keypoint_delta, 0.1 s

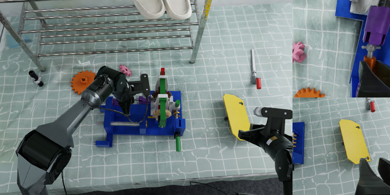R 321 692 228, 9 79 60, 99 -2 -12, 22. L -67 807 373, 14 98 16, 13 14 -98, 15. Camera 899, -1 90 43, 100 1 0

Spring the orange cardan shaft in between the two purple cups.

R500500500496500501505500500 L491506486483496541487496510
